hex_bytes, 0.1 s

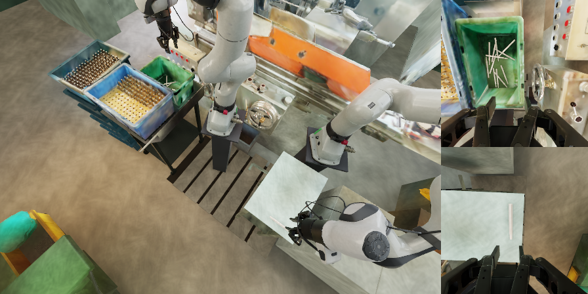R 327 821 26, -21 96 16, -58 0 -81, 40. L -259 678 950, 9 99 -6, 59 0 81, 57. Camera 897, 3 90 43, 100 -3 0

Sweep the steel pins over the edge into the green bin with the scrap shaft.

8008008008008008008B580080080080080080059F
